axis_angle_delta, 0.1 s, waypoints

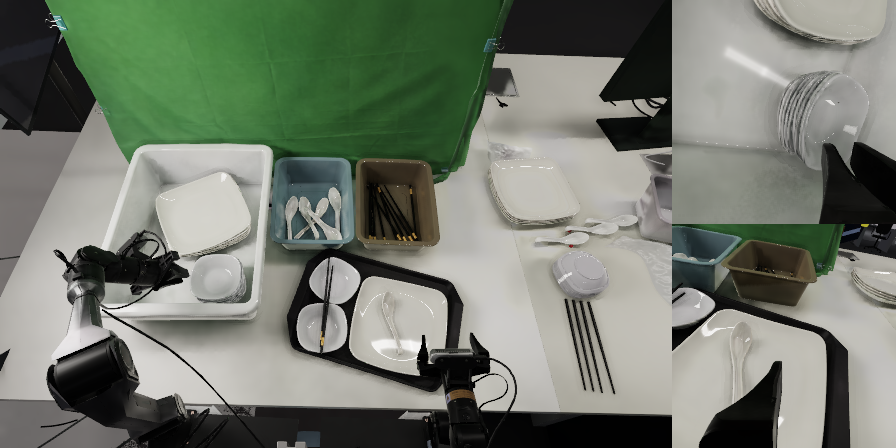R 176 -305 132, 93 -3 -37, 2 -99 15, 100. L 307 320 149, 34 -47 -81, 38 -72 58, 17. Camera -115 -37 1039, 55 -1 -84, 3 -100 3

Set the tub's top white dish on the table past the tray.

left position: -0.4 -0.2 -0.8; rotation: 0.30 0.41 -0.86 4.7; gripper: 1.7
